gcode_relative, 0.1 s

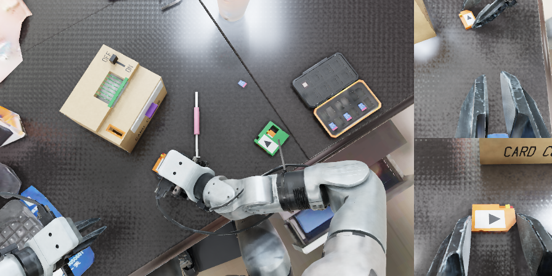R 258 4 9, 63 52 -57, 64 -77 0, 39. L 189 142 90, 19 -74 -64, -97 -26 1, 11. Camera 142 -47 720, 19 -6 -98, -35 -94 -1

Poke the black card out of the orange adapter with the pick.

T1 G91 G1 X-0.3 Y-0.1 Z4.2 A0.0 B0.0 C0.0 S0.0
T2 G91 G1 X0.0 Y0.0 Z0.0 A0.0 B0.0 C0.0 S10.3
